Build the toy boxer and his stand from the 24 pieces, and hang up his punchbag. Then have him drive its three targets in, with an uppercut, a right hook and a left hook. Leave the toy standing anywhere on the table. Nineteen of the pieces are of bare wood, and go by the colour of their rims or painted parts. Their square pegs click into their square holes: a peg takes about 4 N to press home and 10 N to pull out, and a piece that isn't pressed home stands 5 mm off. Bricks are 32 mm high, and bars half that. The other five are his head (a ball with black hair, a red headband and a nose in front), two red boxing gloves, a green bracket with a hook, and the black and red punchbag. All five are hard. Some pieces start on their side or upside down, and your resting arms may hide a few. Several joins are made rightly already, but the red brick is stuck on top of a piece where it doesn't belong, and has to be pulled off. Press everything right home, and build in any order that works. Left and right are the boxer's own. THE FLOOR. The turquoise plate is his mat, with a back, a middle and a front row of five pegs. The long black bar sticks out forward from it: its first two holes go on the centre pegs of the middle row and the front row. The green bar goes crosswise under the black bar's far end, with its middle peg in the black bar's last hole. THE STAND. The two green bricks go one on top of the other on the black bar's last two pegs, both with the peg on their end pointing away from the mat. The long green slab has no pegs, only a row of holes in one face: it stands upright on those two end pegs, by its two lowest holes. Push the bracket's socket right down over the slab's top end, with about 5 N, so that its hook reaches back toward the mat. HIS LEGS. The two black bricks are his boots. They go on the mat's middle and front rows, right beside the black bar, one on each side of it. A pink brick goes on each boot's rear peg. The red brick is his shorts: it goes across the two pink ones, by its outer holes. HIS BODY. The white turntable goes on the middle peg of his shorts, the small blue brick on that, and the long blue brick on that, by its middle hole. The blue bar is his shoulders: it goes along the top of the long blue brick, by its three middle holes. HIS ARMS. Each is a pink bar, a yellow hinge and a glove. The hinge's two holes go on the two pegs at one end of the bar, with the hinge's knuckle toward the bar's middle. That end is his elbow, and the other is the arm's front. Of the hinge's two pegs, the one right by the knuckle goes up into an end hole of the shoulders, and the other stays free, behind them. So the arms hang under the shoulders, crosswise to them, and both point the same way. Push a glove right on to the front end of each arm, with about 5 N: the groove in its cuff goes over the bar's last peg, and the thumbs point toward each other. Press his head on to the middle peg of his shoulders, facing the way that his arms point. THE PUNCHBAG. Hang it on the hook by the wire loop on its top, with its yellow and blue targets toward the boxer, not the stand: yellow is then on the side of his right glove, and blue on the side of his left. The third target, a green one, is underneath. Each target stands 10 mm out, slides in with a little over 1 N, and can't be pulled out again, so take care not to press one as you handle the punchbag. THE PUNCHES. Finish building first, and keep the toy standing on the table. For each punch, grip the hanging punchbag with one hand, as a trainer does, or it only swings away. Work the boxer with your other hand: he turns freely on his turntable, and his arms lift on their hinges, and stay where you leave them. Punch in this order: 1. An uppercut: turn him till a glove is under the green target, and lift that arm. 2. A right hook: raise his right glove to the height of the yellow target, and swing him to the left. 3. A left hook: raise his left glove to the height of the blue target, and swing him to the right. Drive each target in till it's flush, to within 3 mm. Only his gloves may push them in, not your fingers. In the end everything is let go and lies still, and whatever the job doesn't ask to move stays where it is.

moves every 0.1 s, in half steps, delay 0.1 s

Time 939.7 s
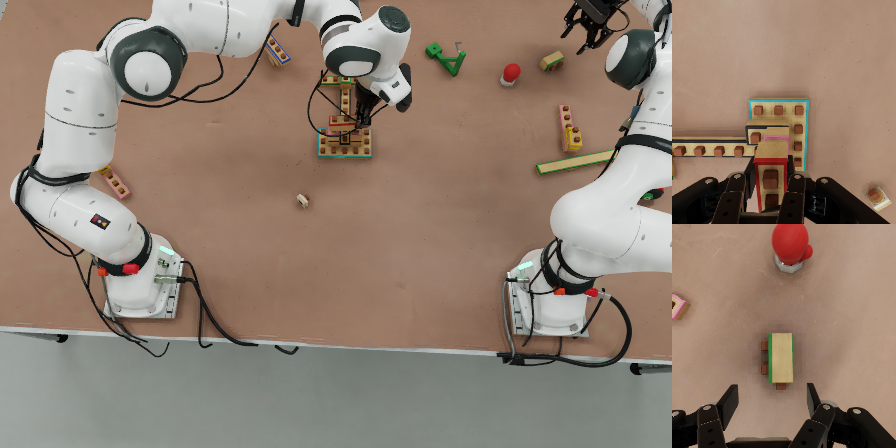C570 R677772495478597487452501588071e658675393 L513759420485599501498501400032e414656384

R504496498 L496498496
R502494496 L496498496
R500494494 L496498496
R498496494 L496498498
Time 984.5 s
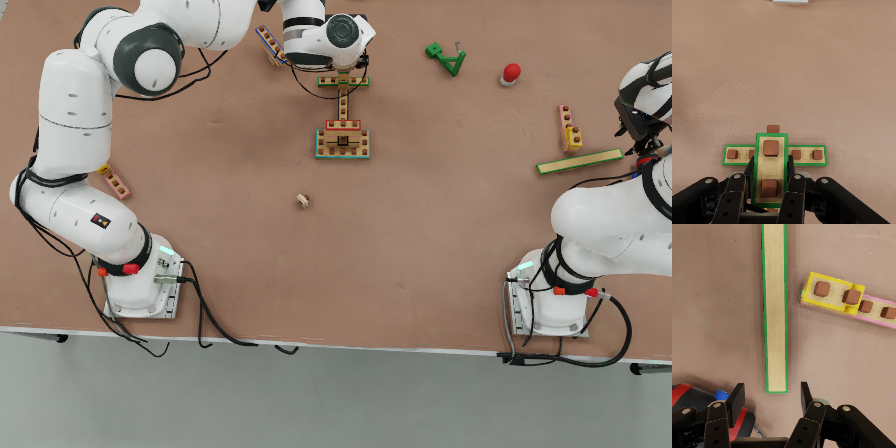C570 R697771408500600500479500598059e648623342 L504765472502587548600498499032e409656388

hold
hold
L502502498
hold
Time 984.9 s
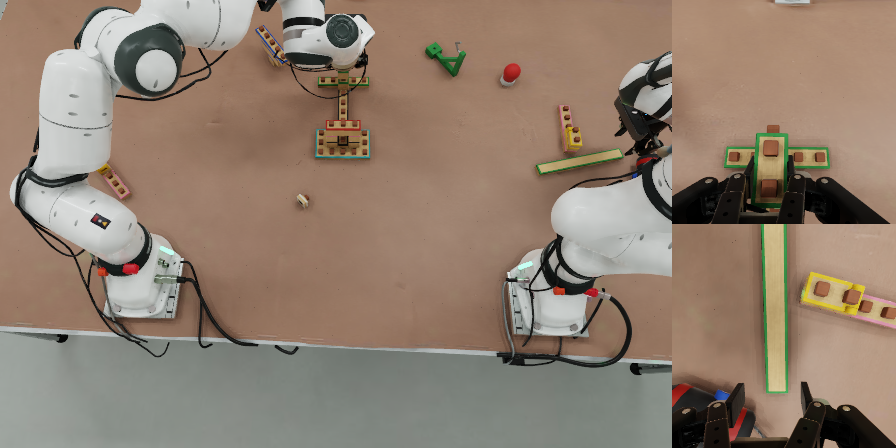C570 R697771408500600500479500598059e648623342 L503765472501587549600499499032e409656388

hold
L500502500
L500502500
L500504500
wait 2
L502502500
hold
L500502502
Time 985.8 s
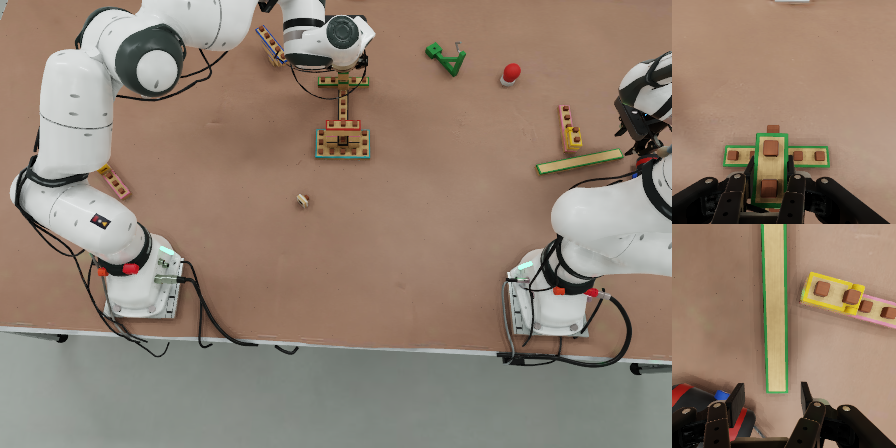C570 R697771408500600500479500598059e648623342 L503766472502587549600498499032e409656388

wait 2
L500502500
hold
L500502500
hold
L500502502
hold
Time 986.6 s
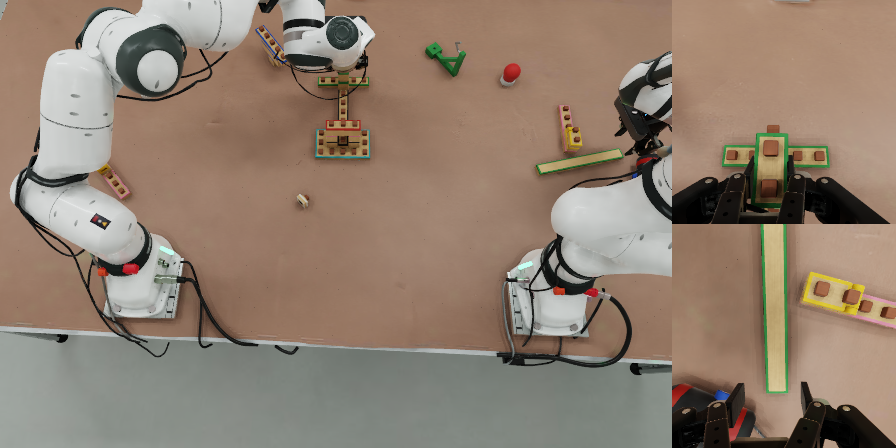C570 R697771408500600500479500598059e648623342 L503766472502587549600498499032e409656388

L500504502
hold
L500506500
L500506500
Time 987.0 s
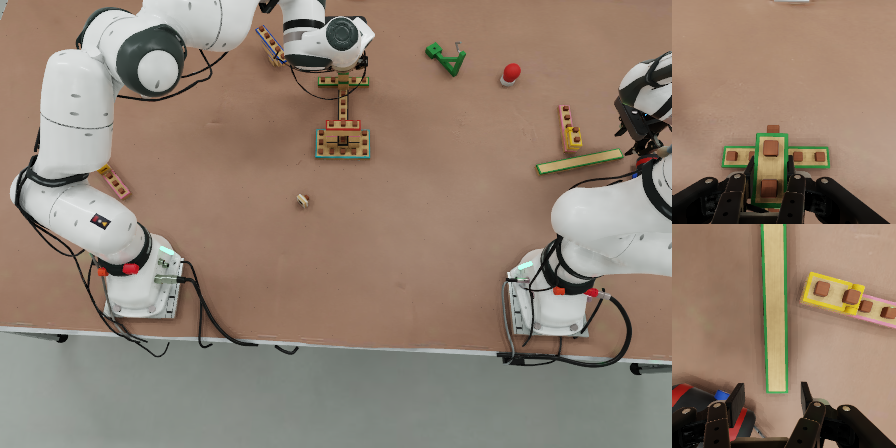C570 R697771408500600500479500598059e648623342 L503766472502587549600498499032e409656388

L500508500
L500510500
L500508500
L500506500
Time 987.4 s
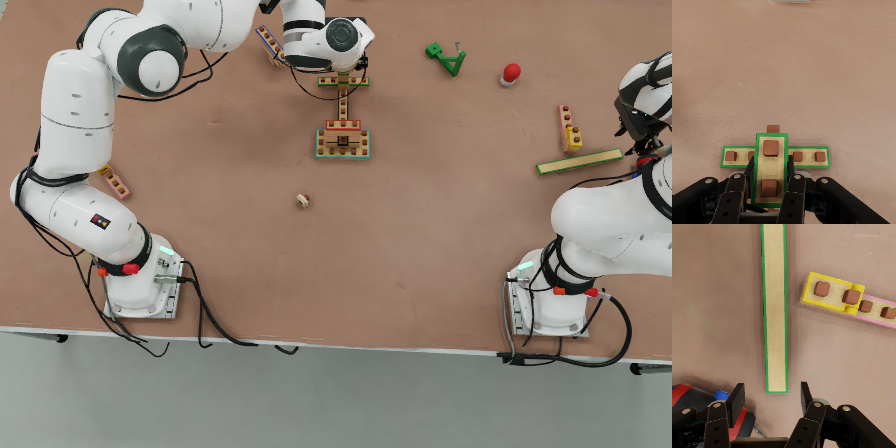C570 R697771408500600500479500598059e648623342 L503767472502587549600498499032e409657388

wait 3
L498514498
L496526496496498500490
L494538494
L492550492494500502490
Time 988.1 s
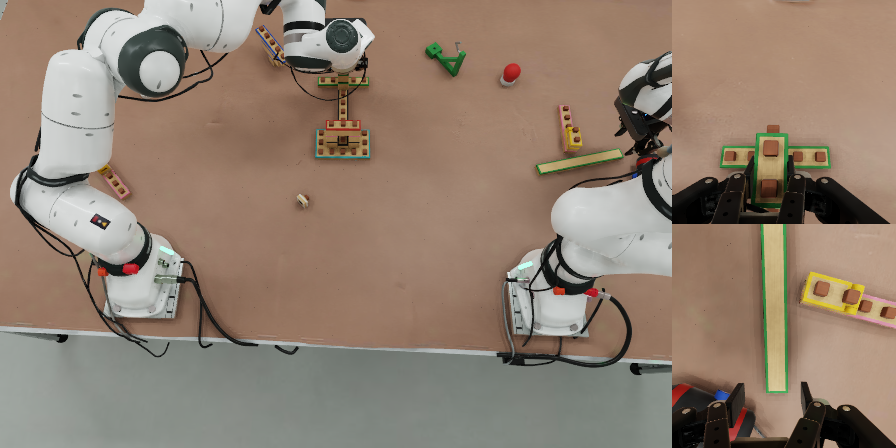C570 R697771408500600500479500598059e648623342 L503768472502587549600498499032e410657388

L492558490492500502490
L490566488492500502490
L490560490492500502490
L500500500500500500490
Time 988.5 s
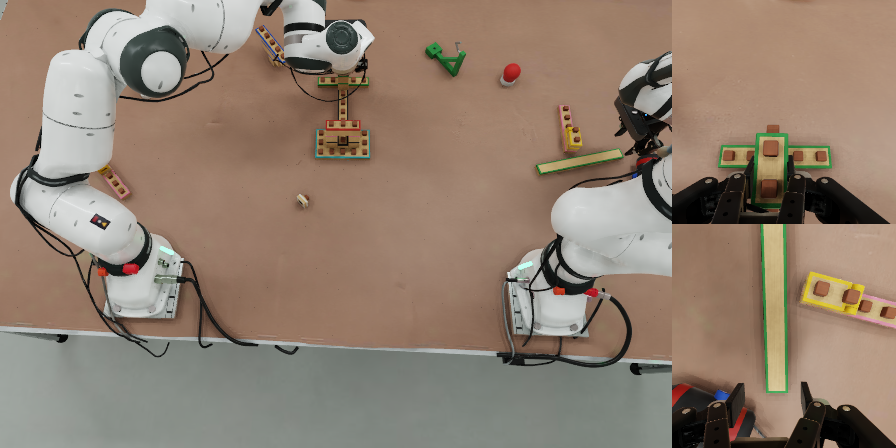C570 R697771408500600500479500598059e648623342 L503769472502587549600498499032e410658388

hold
L500498500
hold
L500496500
L500492500
L500492500
L500492500
L500492500500500500524
L500492500500500500524
L500492500500500500524
L500492500500500500515
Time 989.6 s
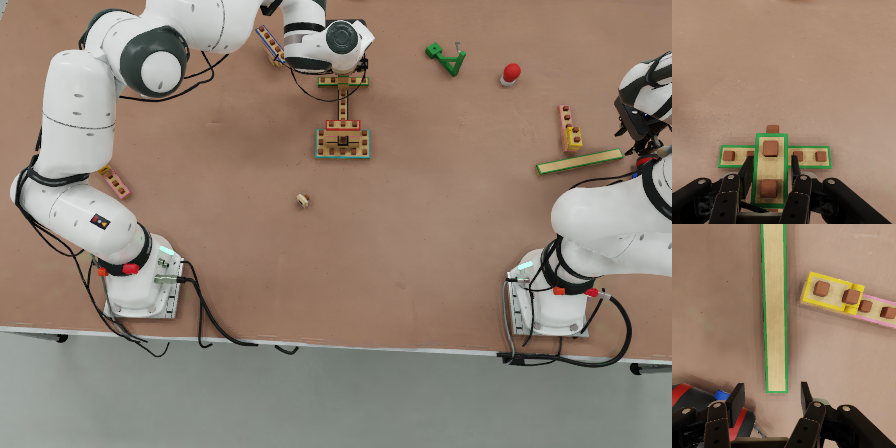C570 R697771408500600500479500598059e648623342 L504769472502587549600498499047e410658388

L498494500
L498496498
L496498498
L496498496
L496498496
L496500496
L496500496
L496502496
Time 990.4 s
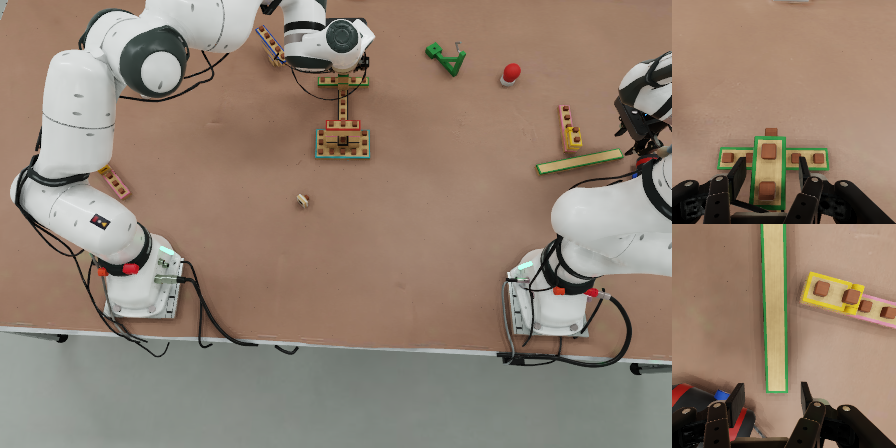C570 R697771408500600500479500598059e648623342 L504768473502587550600497499056e410657388

L496502496
L496502496
L496502496
L496502496
L496502496
L496500496
L496500498
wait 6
R502512500
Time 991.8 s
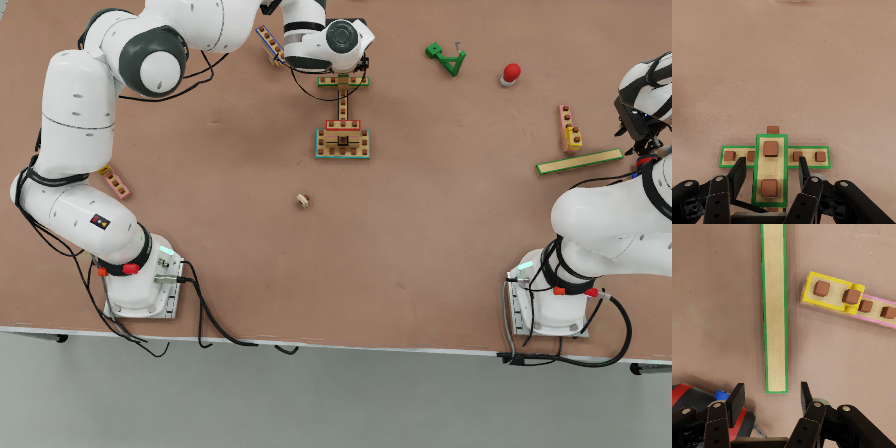C570 R697771408500600500479500598059e648623342 L503768472502587549600498499056e410657388

R502522500502500500500
R502540500
R500554500504500500500
R498564498
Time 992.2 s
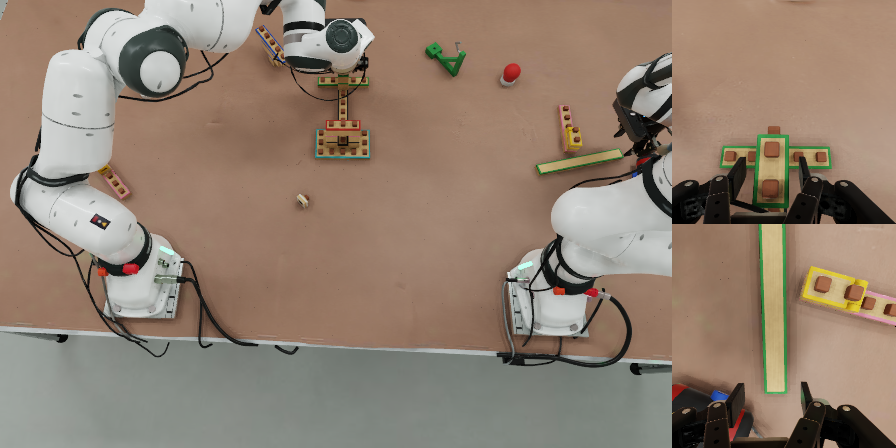C570 R698774409501600501479500598059e649624344 L503768472502587549600498500056e410657388

R496566498
R496560494
R500550494
R502534496500498502492
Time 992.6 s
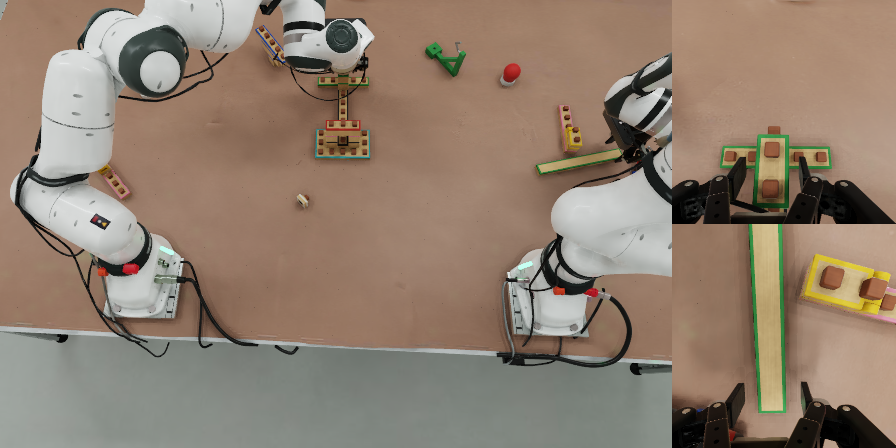C570 R697784409502600501480499598059e652627352 L503768472502587549600498500056e410657388

R504520498500498502492
R504508500502498502492
hold
hold
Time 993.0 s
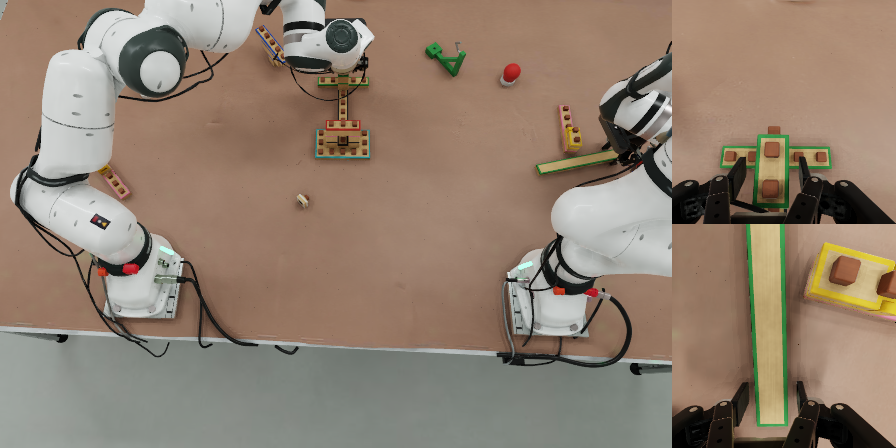C570 R697788409502600500480500598051e654629355 L503768472502587549600498500056e410657388

R502498498
R502498498
R502498496
R502498496
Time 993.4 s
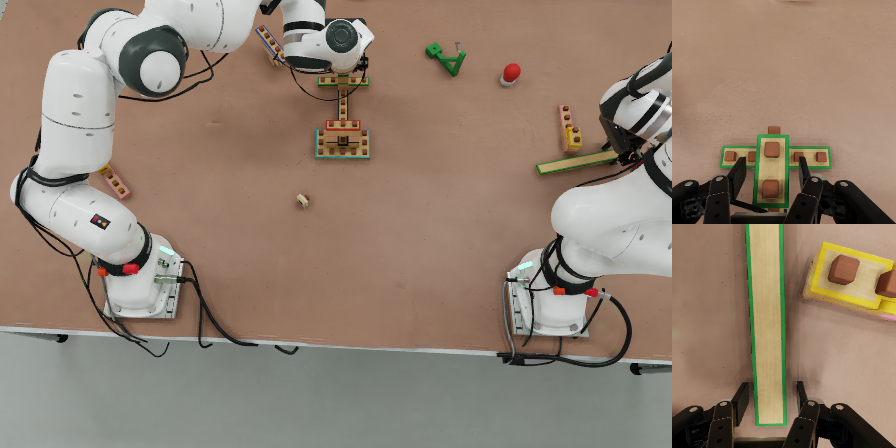C570 R698788409501600501479499598051e654630355 L503768472502587549600498500056e410657388

hold
R498498498500500500460
R496498500500500500460
R496498500500500500460
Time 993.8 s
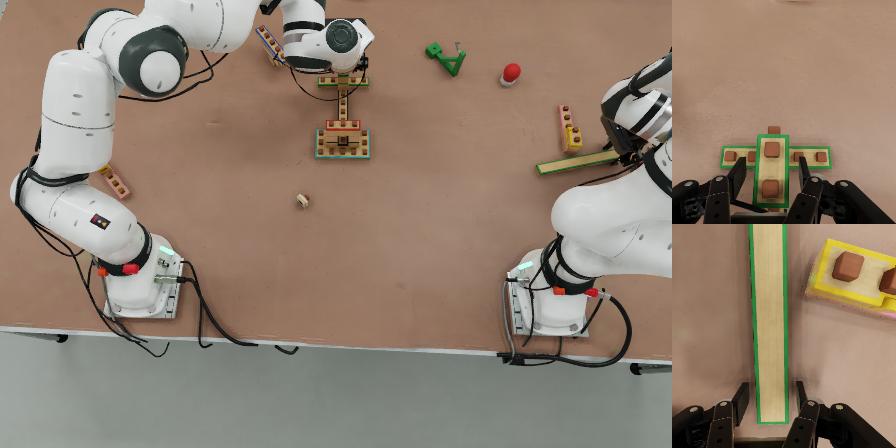C570 R698788409501600501479499598043e654630355 L503768472502587549600498500056e410657388

R498498500500500500465
R498498500500502500468
R498498498500502500468
R498498498500502500468
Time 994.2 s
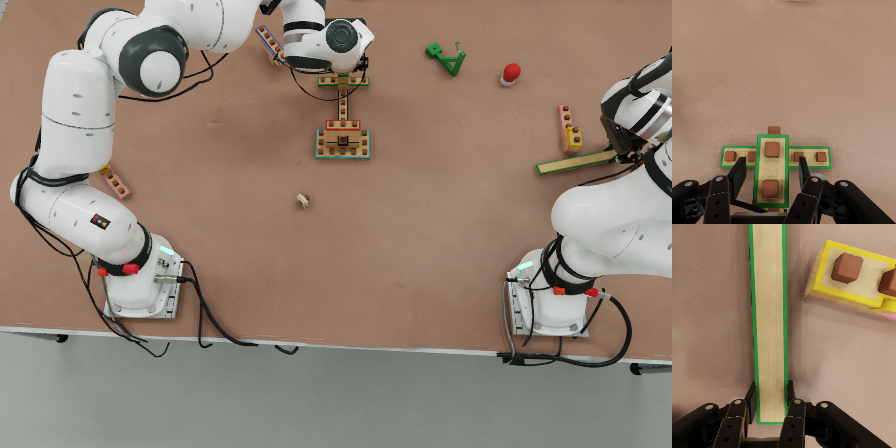C570 R698788409501600501479499598032e654630355 L503768472502587549600498500056e410657388

hold
hold
hold
hold
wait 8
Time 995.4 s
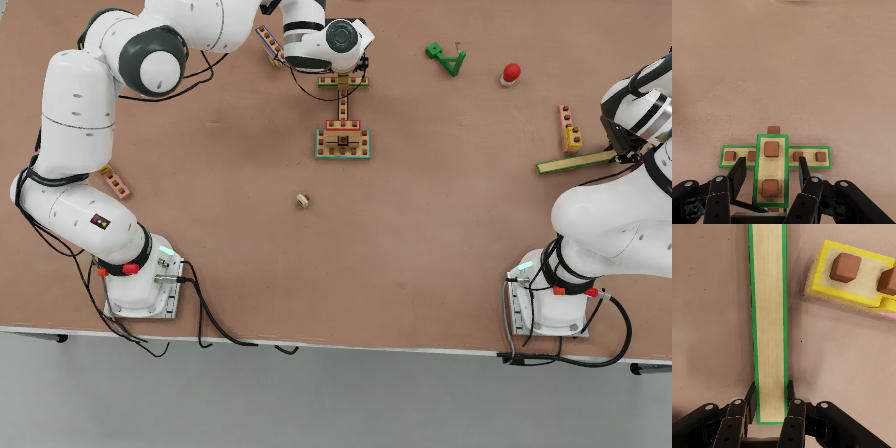C570 R698788409501600502480499598032e654630355 L503768472502587549600498499056e410657388

R500492498 L502494498
R500484500 L500490494
R500462502 L500470484
R500438502 L498452474
R482402526496508506490 L499412450500496494489
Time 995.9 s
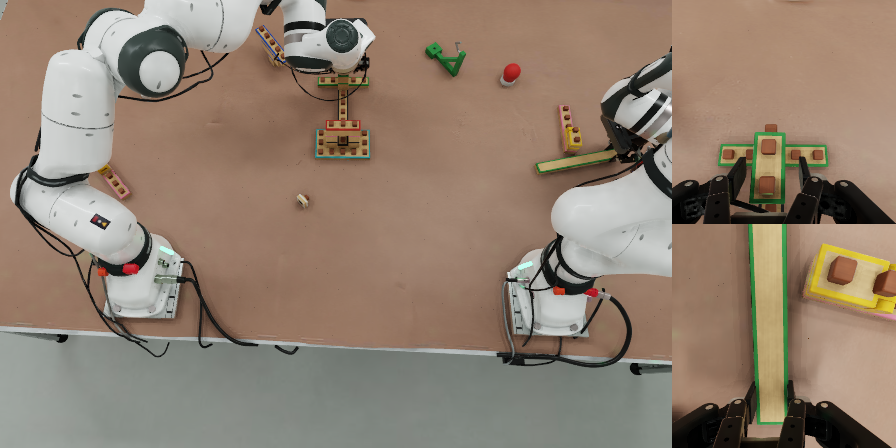C570 R698786409501600502480498598032e653628353 L504767471503587549600497499056e409656387

R464374548492518510490 L499378428498490488489
R437368583488528514490 L511356406494476470490
R421374607486536516490 L521346394490464454500
R405396617482540518490 L537354386485454440500
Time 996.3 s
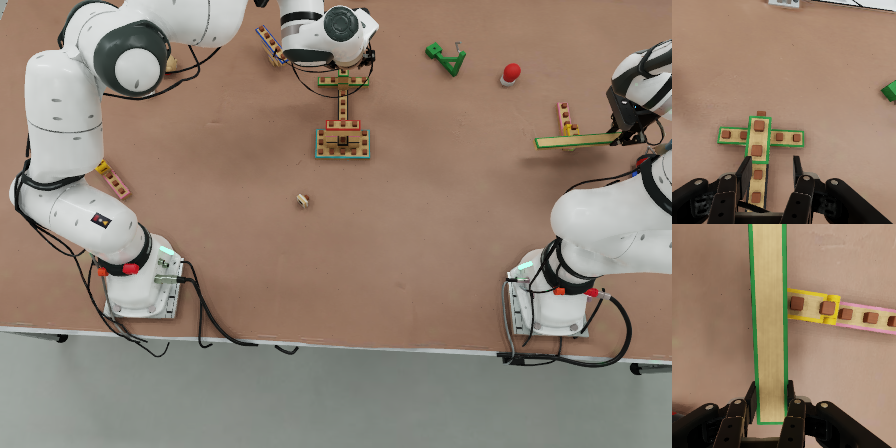C570 R690770416494600499492500600032e647624345 L509751461510588546599486504044e405647381

R393420621480544520490 L549368383479448434500
R381440619478546520490 L567404395477452438500
R377450615476548520490 L583432407475456446500
R369462605472548520490 L571486449482470464500
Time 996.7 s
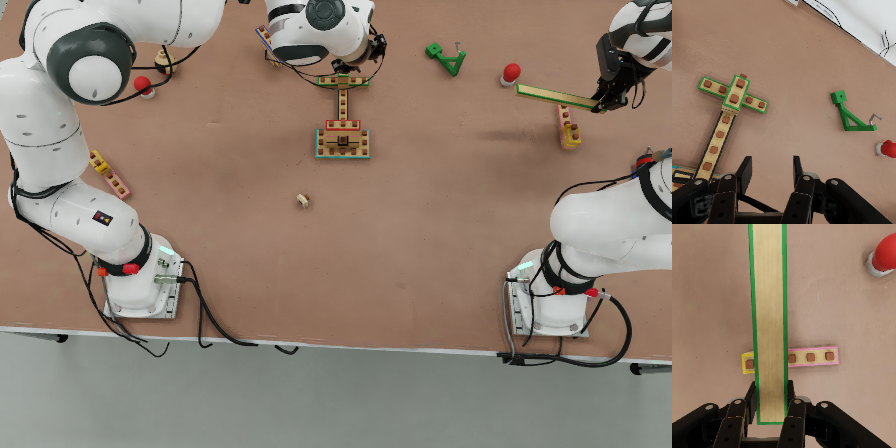C570 R671755431483598493514509599032e643623344 L520731444529586542586458528044e400636371

R363468599470548520490 L558528487488480478500
R355472577468548518490 L540546512492488488500
R347474562468546518490 L532548526496492492500
R340476540466546516490 L530534530500494496500
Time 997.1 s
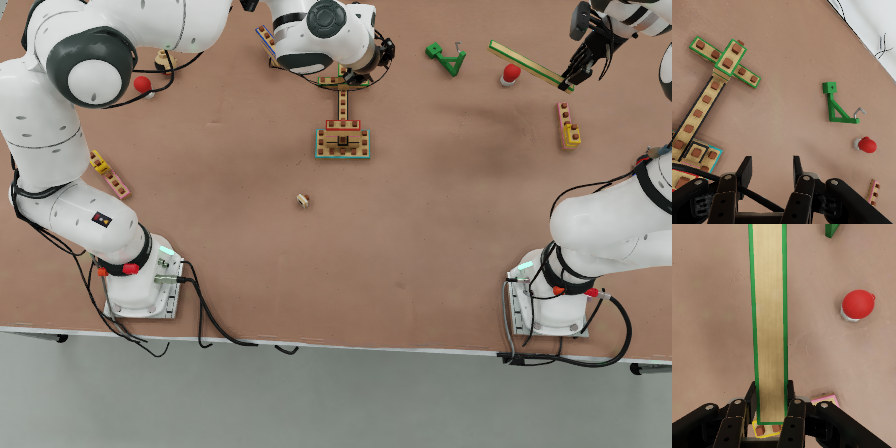C570 R647747442471595486537524590032e640624349 L525732439535586538578451539044e401636370

R338474526466546516490 L530520528502496496500
R336476514464546516490 L528506524504496496500
R336476504462546516490 L526500520506496498500
R336478494460546514490 L522498520506496498500
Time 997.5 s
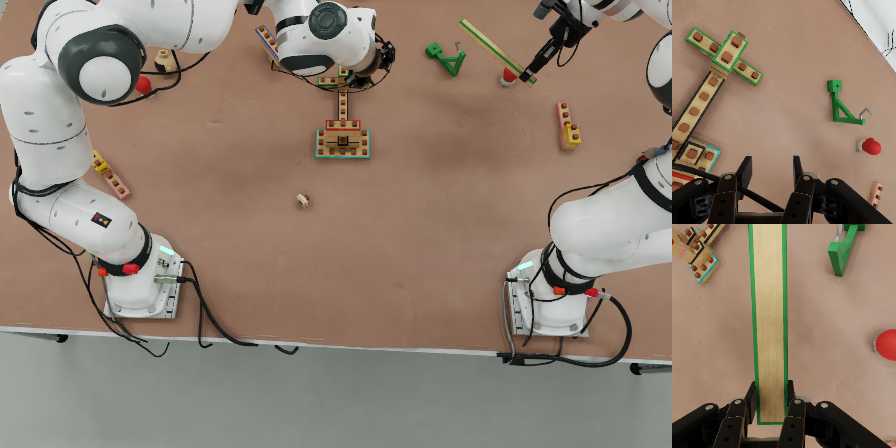C570 R623742443460590480553540575032e637625351 L527735440535586537577451541044e402638373

R336478484456546514490 L520498518506496498500
R336480474454546512490 L518500520506496498500
R338482464450546513490 L518500520506496498500
R341488450446546513490 L516500518
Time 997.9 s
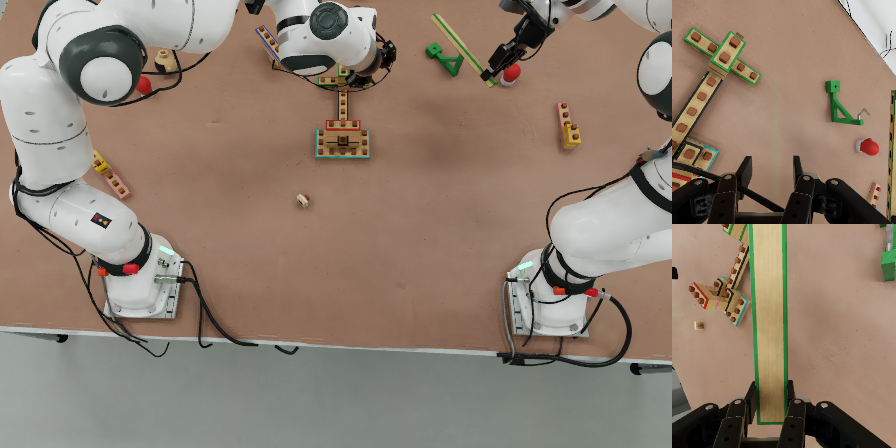C570 R593737438447580473566559546032e633625351 L527735440535586538577450541044e403639373

R343492438442548513490 L514502512
R349492426436548511490 L508502506
R355490417432548511490 L502502504
R359488429436542509490
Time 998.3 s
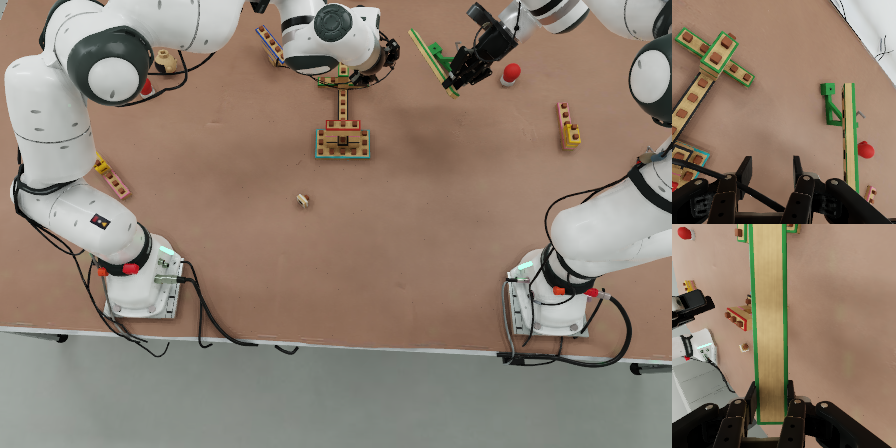C570 R567735427434567465569572509032e629625351 L530735442536585539576449540044e404640374

R363486445442536507490 L496498500
R386486477458524504490 L496496498
R404490505470516502490 L496498498
R434498527482510502490 L494498498
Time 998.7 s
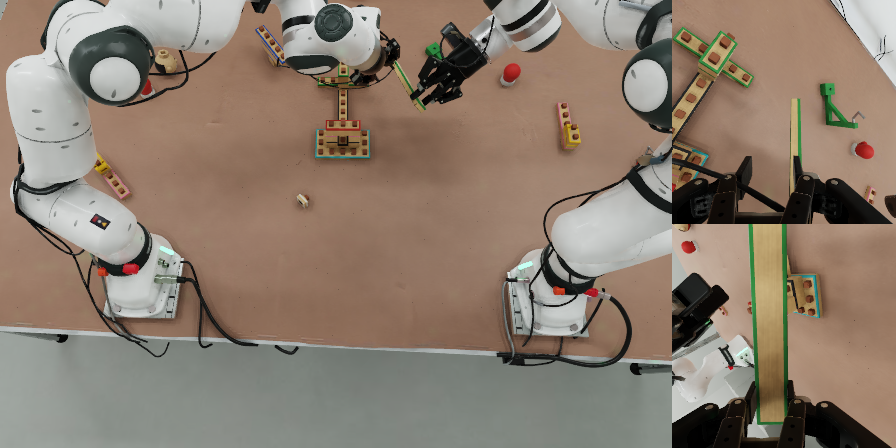C570 R546732416426554460566572477032e626625351 L530735442536585539576449540044e405640374

R450504539488508502490 L494498498
R466508542494506504490 L494498498
R474508540496504504490 L494498498
R480508536 L496498498
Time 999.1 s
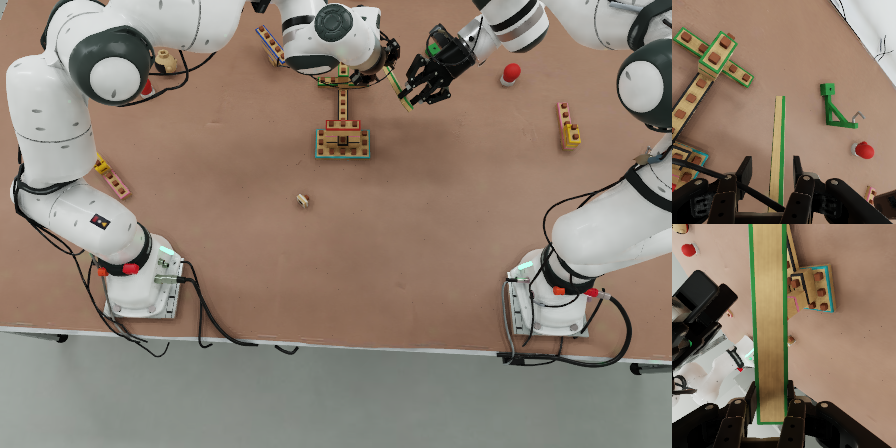C570 R540731416425552459565570471032e624626352 L530736443536585539576449540044e405640374

R484508532 L496498498
R486506530 L496496498
R486506530 L496496498
R488506526 L496498496
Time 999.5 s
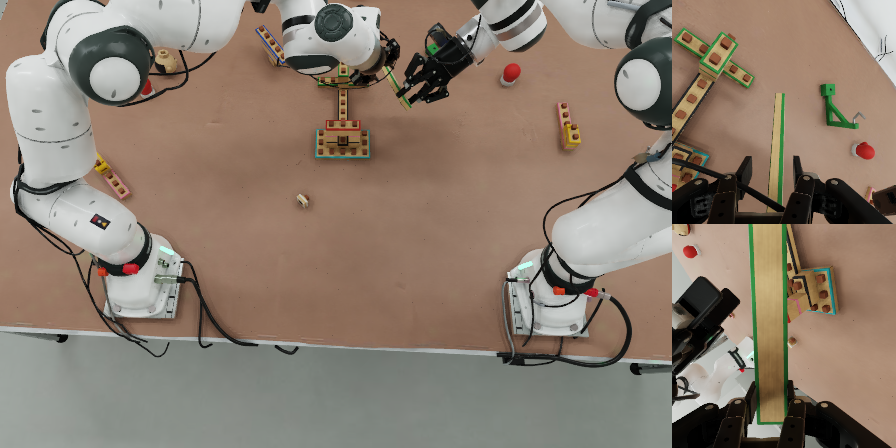C570 R539731417425552460564571471032e624626353 L530736443536585540576449541044e405640374

R492506520 L496498496
R498504512 L498500496
R502502506 L498502496
R504498500 L498504496
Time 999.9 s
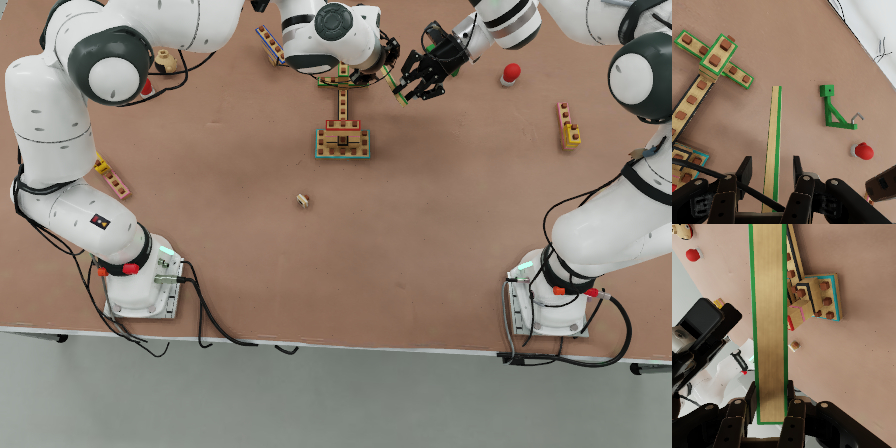C570 R537733420424551460564571470032e624628357 L530735443536584540576449540044e404640374

R504494496 L498504496
R502494494 L498502496
R502494492
R502494492
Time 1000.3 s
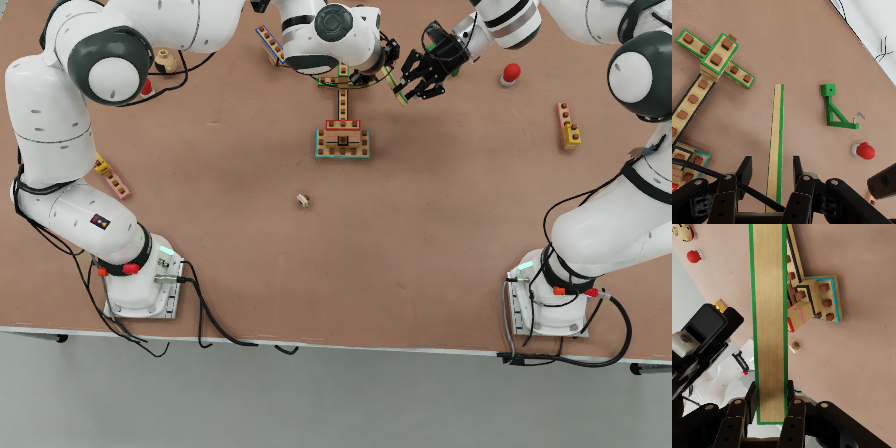C570 R538733421424551460563571469032e624629357 L529735442535585540576449540044e404640374

R504494494
R504496494
R504496494
R504496494
R504496494
R504498494
R504500494
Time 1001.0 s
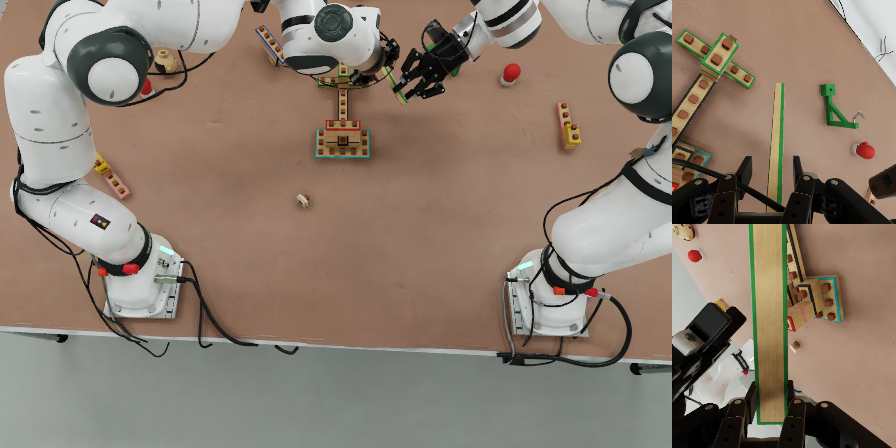C570 R537732421424551460563571470032e624628357 L529735442535585540576449540044e404640374

R504502496
R504502498
hold
hold
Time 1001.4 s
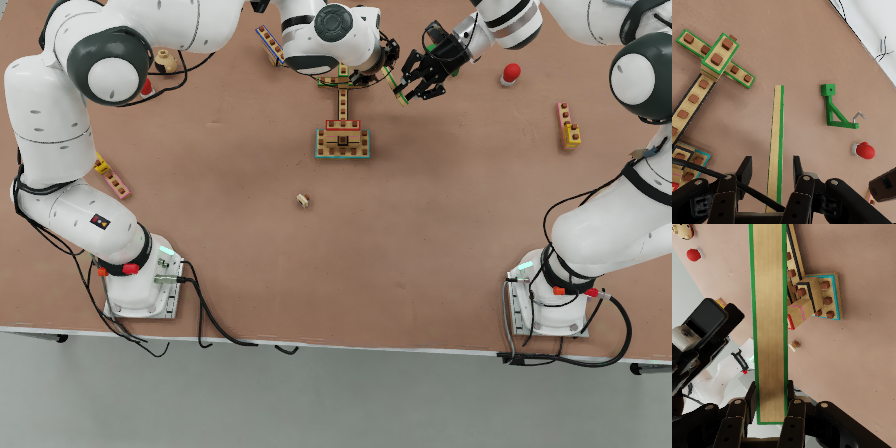C570 R538732420424551460563571470032e624628356 L529735442535585540576449540044e404640374

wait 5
L506506504500502502500
L510512510502502504500
L514522516
L518530520502502506500
L524538526504502506500
L530542532504502504500
L536544534
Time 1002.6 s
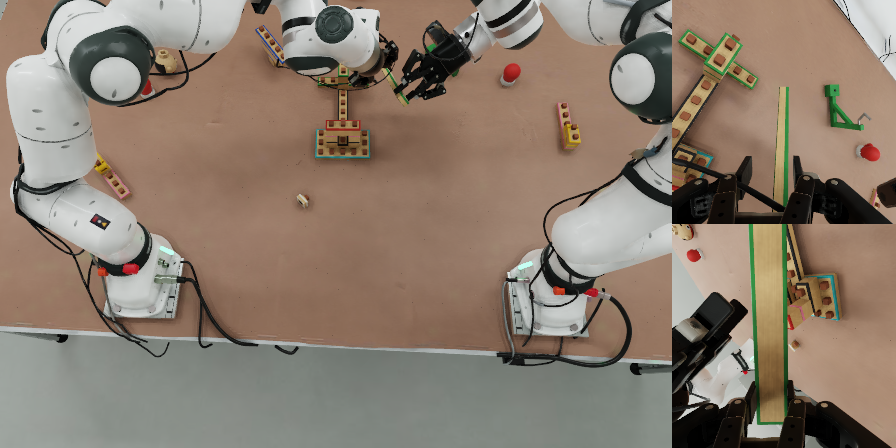C570 R538732420424551460563571470032e624628356 L529738443534585540577451541044e405641375

L538546536
L538546536
L538544534
L536536530504500500492
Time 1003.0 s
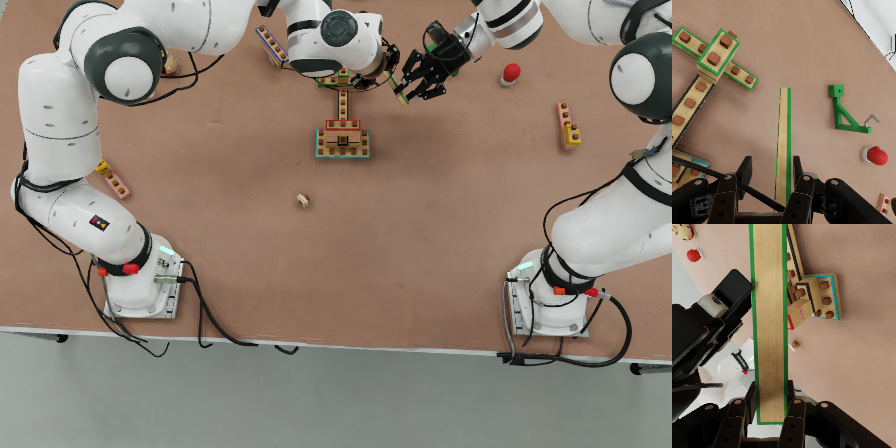C570 R538732420424551460563571470032e624628356 L530743445533586539578451540044e408644377

L536528526504502500492
L532520524504502498492
L528514520
L524510518
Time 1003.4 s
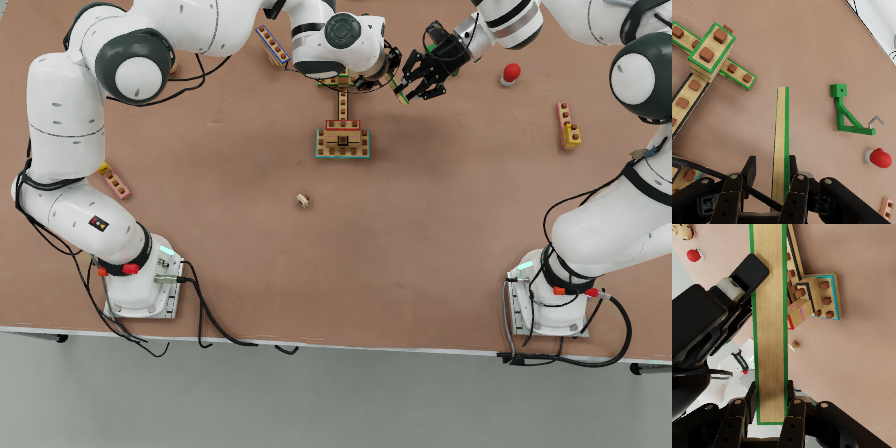C570 R538732420424551460563571470032e624628356 L532746447533586539577452541036e409647379

L524508518
L524508516
L524508516
L522508514
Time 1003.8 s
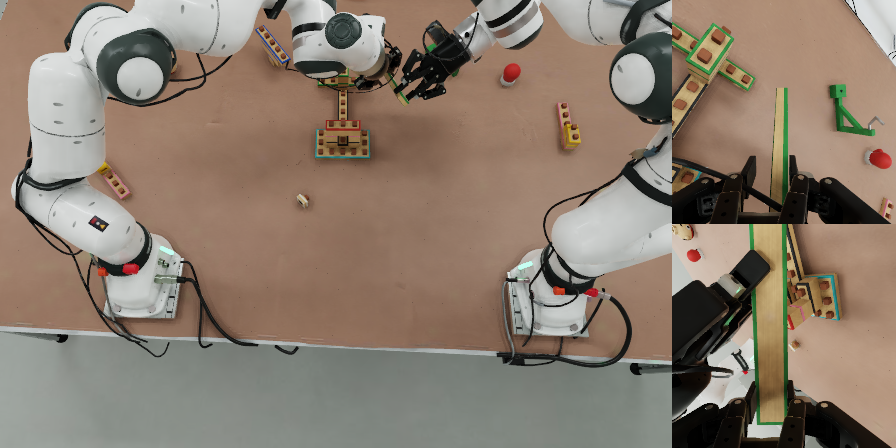C570 R538732420424551460563571470032e624628356 L532746447533586539578451540036e410648379

L518508510
L510504506502500500464
L504500504500498500464
L498496502500498500466
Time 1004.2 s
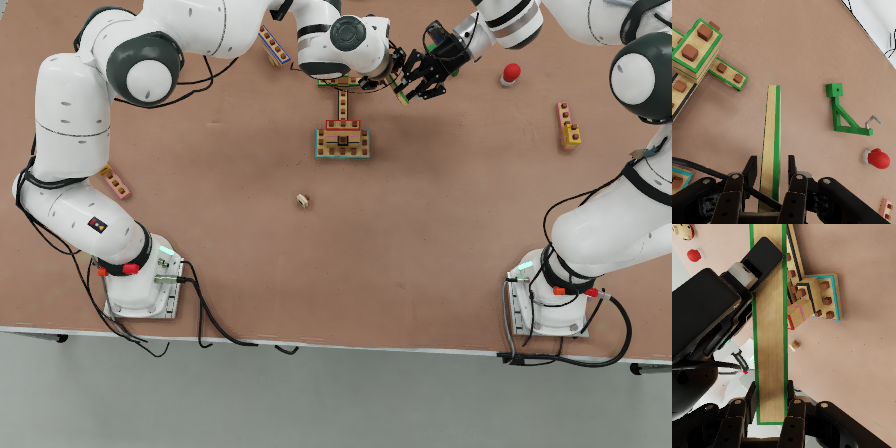C570 R538732420424551460563571470032e624628356 L535748449534585540578450539026e412650380

L496494500500498500483
L494494500500498500484
L494496500500498500484
L494496500500500500484
L494496500
L494496500
L494496500
L494496498
L494496498
L496496498
R500504498 L496496498
R500504496 L496498498
R500504496 L496498498
R500504496 L496498498
R500504496 L496498498
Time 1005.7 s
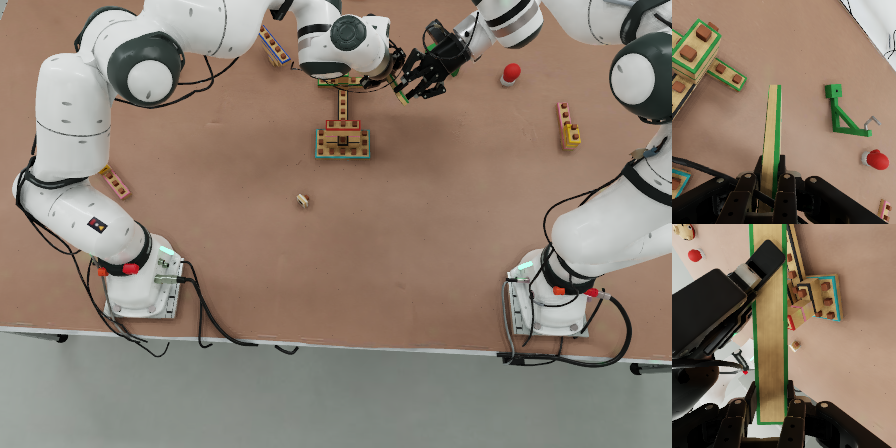C570 R538732421424551460563571470032e624628356 L535748449534585540577450539016e412650380

R500504498
R502504498
R502504500
R502504500
